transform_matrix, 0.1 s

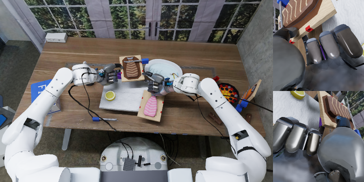R 541 -56 197, 37 93 -2, 12 -2 99, 35, tips -58 -137 237, -56 -182 236, -25 -143 134, -4 -144 128, 9 -151 122. L 604 57 194, 27 -96 -10, -3 9 -100, 8, tips -76 150 218, -74 165 219, -40 140 131, -21 144 128, -4 149 121. Camera -2 -2 986, 50 -2 -86, -1 -100 1
right matrix: -0.921 0.115 0.371 0.541 0.371 -0.021 0.928 -0.056 0.115 0.993 -0.023 0.197; gripper: 0.035; thumb: -0.058 -0.137 0.237; index: -0.056 -0.182 0.236; middle: -0.025 -0.143 0.134; ring: -0.004 -0.144 0.128; little: 0.009 -0.151 0.122
left matrix: -0.962 -0.032 0.270 0.604 -0.271 0.091 -0.958 0.057 0.006 -0.995 -0.096 0.194; gripper: 0.008; thumb: -0.076 0.150 0.218; index: -0.074 0.165 0.219; middle: -0.040 0.140 0.131; ring: -0.021 0.144 0.128; little: -0.004 0.149 0.121

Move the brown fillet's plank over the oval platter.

right matrix: -0.921 0.116 0.371 0.536 0.371 -0.022 0.928 -0.068 0.116 0.993 -0.023 0.197; gripper: 0.038; thumb: -0.057 -0.137 0.237
left matrix: -0.963 -0.031 0.267 0.604 -0.269 0.085 -0.960 0.055 0.007 -0.996 -0.090 0.195; gripper: 0.000; index: -0.075 0.165 0.219
